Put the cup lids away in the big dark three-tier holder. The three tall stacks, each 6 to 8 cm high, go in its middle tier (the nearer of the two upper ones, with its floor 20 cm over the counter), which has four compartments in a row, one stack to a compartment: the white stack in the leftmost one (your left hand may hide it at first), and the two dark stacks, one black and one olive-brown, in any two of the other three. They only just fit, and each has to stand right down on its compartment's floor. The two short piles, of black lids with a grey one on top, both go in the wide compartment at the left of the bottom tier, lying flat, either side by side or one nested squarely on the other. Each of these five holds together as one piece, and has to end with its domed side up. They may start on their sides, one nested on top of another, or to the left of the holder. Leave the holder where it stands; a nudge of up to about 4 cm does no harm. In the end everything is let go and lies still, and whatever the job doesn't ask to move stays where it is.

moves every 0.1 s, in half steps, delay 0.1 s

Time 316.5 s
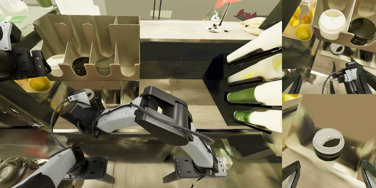C550 R433620335458538583588494547095 L419558318481572566596500528086

R497458481501494507500
R499456482501494507500
R499456482501496507500
R499456482501496507500
R499454482501496507500
R498454484503496508500
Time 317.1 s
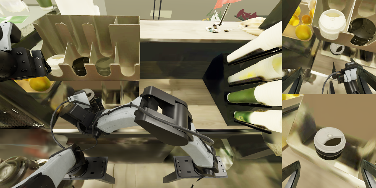C550 R433620334458538582588494548095 L419558318481572566596500528086

R498454484503496508500
R498454484503496508500
R498454484503496508500
R498454484503496508500
R500500500500500500500
R500500500
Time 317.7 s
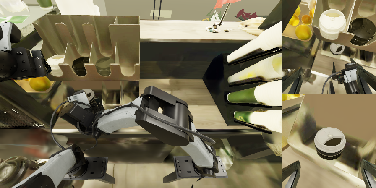C550 R433619333457538582587495549095 L419558318481572566596500528086

R501506503
R501506503
R501506503
R501506503
R501506503
R501506503
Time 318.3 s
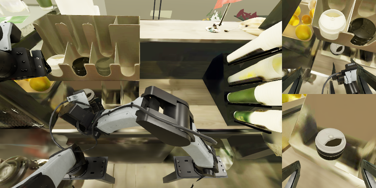C550 R433619333457538582587494549095 L419558318481572566596500528086

R500504504
R500504504
R501504503
R501504503
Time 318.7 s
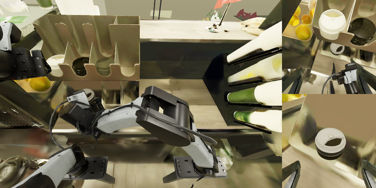C550 R433619333457538582587494549095 L419558318481572566596500528086

R499504502
R499504502
R500504504
R500504504
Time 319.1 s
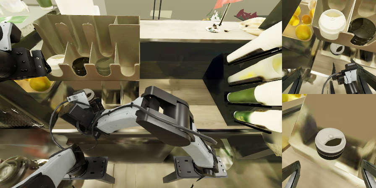C550 R433619333457538582587494549095 L419558318481572566596500528086

R498504504
R500504504
R500504504
R499504502
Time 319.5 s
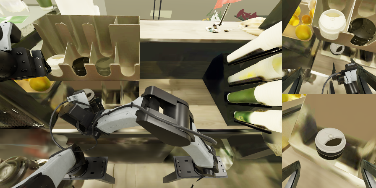C550 R433619333457538582587494549095 L419558318481572566596500528086

R498504504
R500504504
R499504502
R500504504
R498504504
R500504504
R500504504
R498504504
R498504504
R498504504
R498504504
R498504504
R498502504
R498502504
done
